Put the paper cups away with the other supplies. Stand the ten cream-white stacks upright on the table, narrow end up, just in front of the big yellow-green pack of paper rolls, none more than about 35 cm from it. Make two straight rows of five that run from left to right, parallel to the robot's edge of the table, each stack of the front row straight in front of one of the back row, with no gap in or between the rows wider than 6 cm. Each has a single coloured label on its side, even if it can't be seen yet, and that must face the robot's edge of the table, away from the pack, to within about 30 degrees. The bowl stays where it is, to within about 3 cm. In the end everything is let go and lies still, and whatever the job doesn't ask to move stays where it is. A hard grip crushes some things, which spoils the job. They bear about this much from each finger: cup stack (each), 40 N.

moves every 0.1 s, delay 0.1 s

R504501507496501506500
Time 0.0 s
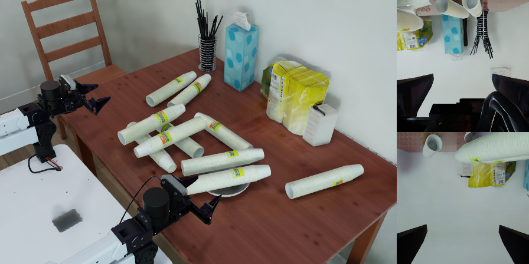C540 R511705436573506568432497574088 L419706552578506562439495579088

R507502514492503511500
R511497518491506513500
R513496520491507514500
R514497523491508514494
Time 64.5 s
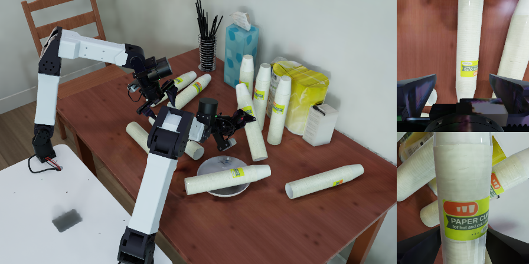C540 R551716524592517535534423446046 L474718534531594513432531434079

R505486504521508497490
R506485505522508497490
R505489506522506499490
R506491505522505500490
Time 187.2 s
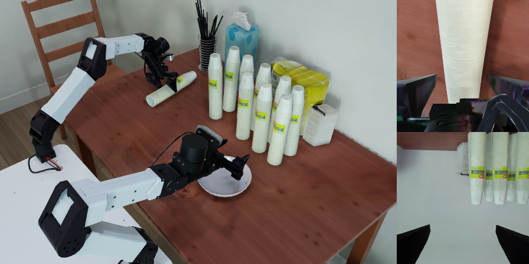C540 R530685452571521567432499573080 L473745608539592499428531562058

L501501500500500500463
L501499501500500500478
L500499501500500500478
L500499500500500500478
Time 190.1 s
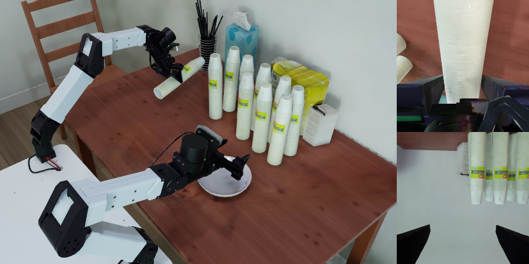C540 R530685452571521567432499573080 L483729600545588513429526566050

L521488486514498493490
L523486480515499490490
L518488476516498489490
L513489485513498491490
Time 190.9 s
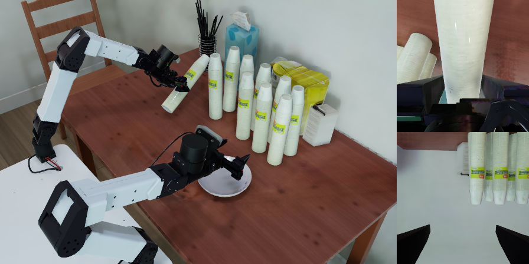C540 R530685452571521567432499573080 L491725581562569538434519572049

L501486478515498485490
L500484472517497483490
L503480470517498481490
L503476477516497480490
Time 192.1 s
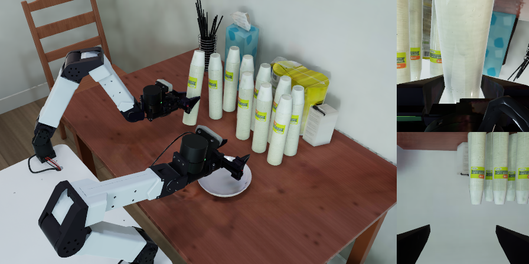C540 R530685452571521567432499573080 L504713555580498560441513579049

L522497492510497491490
L528502493511497491490
L533508490511498492490
L534505496510500495490
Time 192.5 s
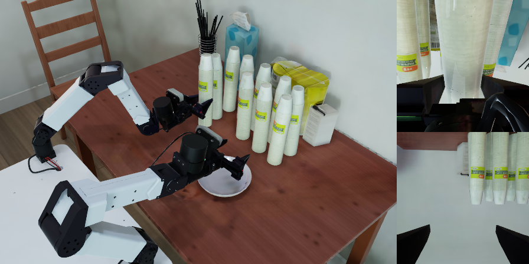C540 R530685452571521567432499573080 L517715552578480560441509580049

L534502503508501497490
L533503506507503499490
L522506503505502502490
L518509504503503504490
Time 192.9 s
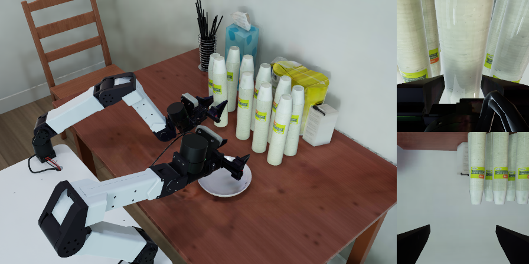C540 R530685452571521567432499573080 L528715554578474556443504582049

L518507506503504503490
L517509508502504503490
L514510507501503503490
L510507502501502503490
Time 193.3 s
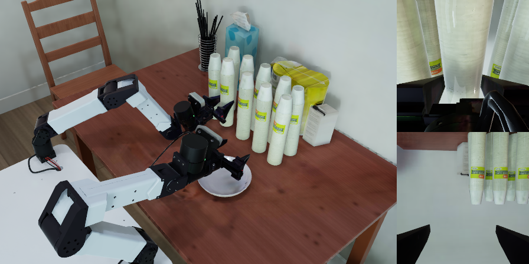C540 R530685452571521567432499573080 L533717557581475553446501584049

L505508500
L502509500
L501511500
L501509500
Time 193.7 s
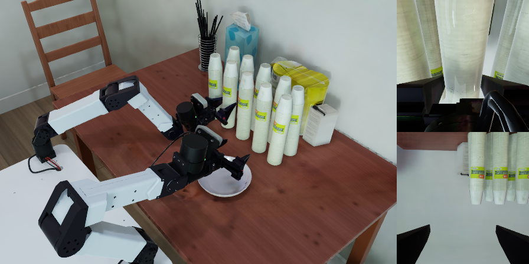C540 R530685452571521567432499573080 L534721557582477552446500584049

L501508500
L501507500
L501505499
L501505499
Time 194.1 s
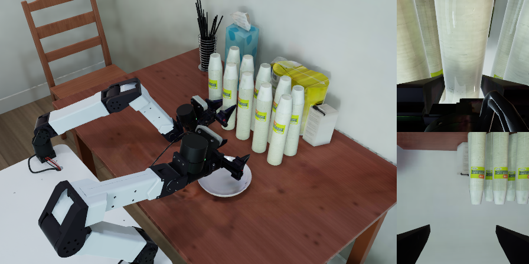C540 R530685452571521567432499573080 L534721557582476552446501584049

L501505499
L501505499
L501505499
L500505499
L500505499
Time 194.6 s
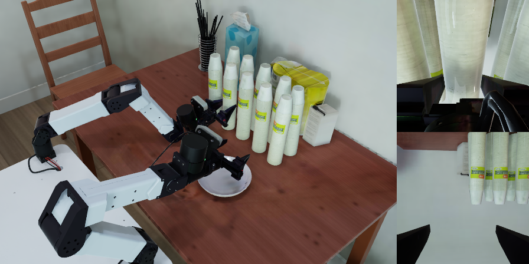C540 R530685452571521567432499573080 L534721557581475552446501584049

L500504499
L501504500
L501504500
L500504500
L500504500
L500504500
L500503500
L500503500
L500503500
L500503500
L500502500
L500502500
L500502500
L500502500
L500502500
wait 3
L501502500500501501515
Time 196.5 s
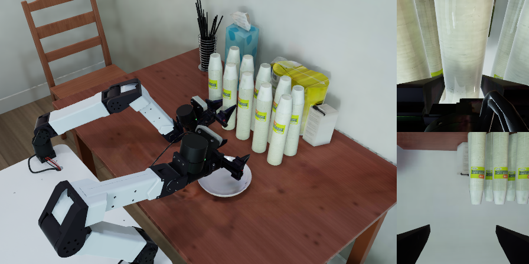C540 R530685452571521567432499573080 L534722557582475552446501584050

L501502500500501501515
L501500499500501500511
L499487500501500495500
L499484500501500494500
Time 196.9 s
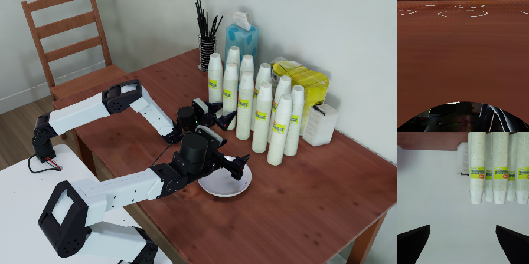C540 R530685452571521567432499573080 L534726557583479552447499585062

L499487500501500496500
L500491500
L500494500
L500496500
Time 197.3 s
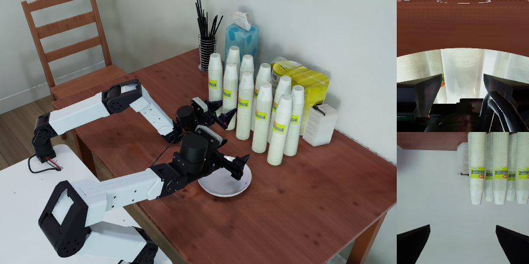C540 R530685452571521567432499573080 L534724557583477551447500585062

L500497500
hold
hold
hold
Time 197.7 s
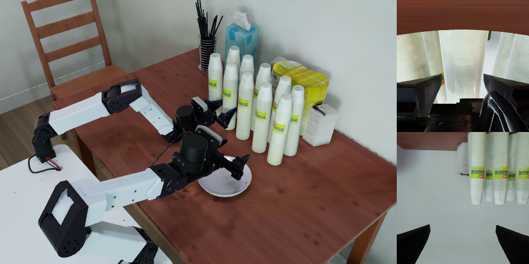C540 R530685452571521567432499573080 L534723557582476551447500585062

hold
L492502495
L484503490
L476497484498500501500
L471490481497499503500
L479488487
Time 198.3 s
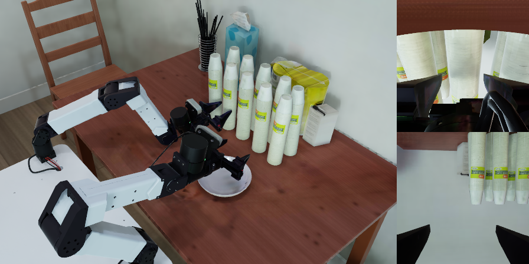C540 R530685452571521567432499573080 L526721551584479551448499585062

L483474493496500505506
L481463496493501512506
L474460493493500510514
L468477490494500510512
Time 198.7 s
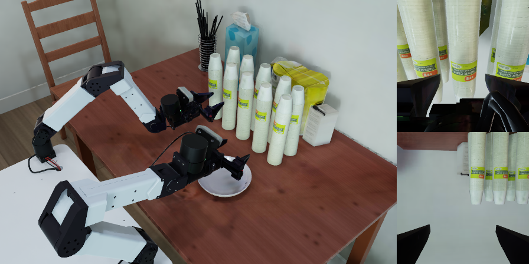C540 R530685452571521567432499573080 L517704547586489551449500586075

L478515489498500505514
L489528493502499497509
L494533495503498495505
L495517497502498496500
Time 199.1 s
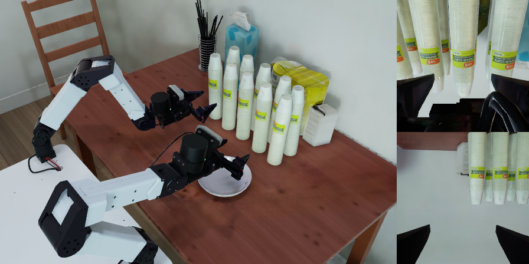C540 R530685452571521567432499573080 L513712544585487550449499586086

L495509498502498495500
L495512498502498495500
L495516497502498497500
L496511497502498497500
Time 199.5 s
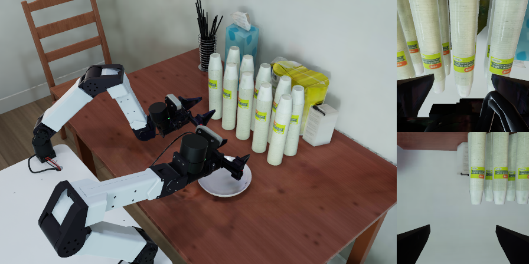C540 R530685452571521567432499573080 L512715543584481551448500585086

L496509498502499497500
L496510499
L497510499501499498500
L497510499
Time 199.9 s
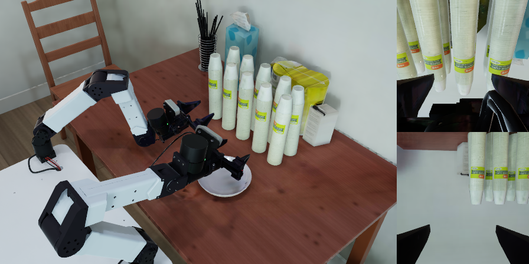C540 R530685452571521567432499573080 L511718542583477551448500585086

L497510499501498499500
L498506500
L498505500
L499504501
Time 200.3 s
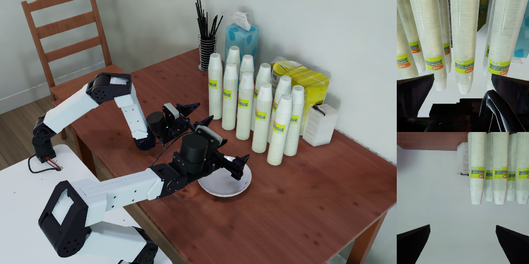C540 R530685452571521567432499573080 L510718541582475551447500585086

L499505501
L499505501
L499506501
L499504501
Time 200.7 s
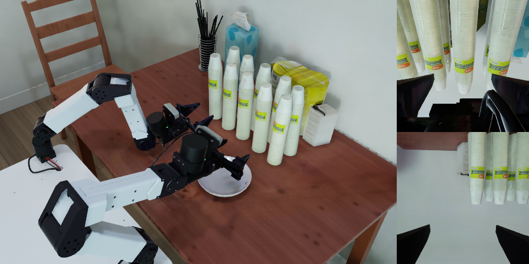C540 R530685452571521567432499573080 L510719542582475552447500585086

L499503500
hold
hold
hold
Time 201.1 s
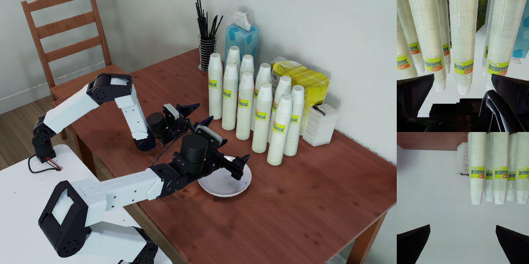C540 R530685452571521567432499573080 L510719542582475552446500584086

hold
hold
hold
hold
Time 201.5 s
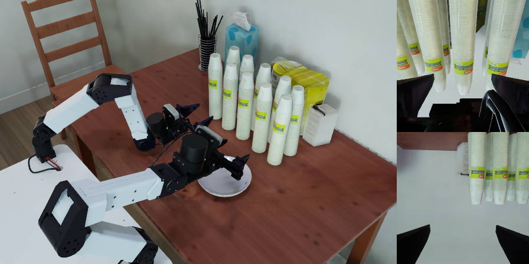C540 R530685452571521567432499573080 L510720542582476552446500584086

hold
hold
hold
hold
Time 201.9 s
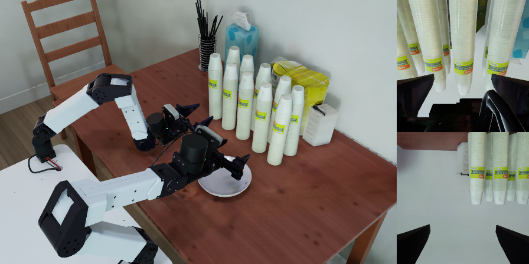C540 R530685452571521567432499573080 L510720542582476552446500584086

done
